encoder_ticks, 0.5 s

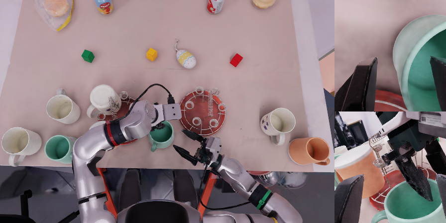R joints 0 -79 31 -37 74 -21 20, 229 -65 168, 53 84 5, 82 -50 -29, 54. L joints -91 33 -65 5 -37 72 -50, 309 -8 91, 8 -32 -94, -99 -14 -3, 39. Camera 137 -5 853, 26 -3 -97, -2 -100 2
2044,1152,2397,1623,2892,1809,2279,54,1012,2419,1311,2106,1623,2863,1483,39

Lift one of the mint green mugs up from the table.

2050,1155,2395,1640,2911,1798,2307,55,1031,2406,1307,2110,1627,2860,1502,0
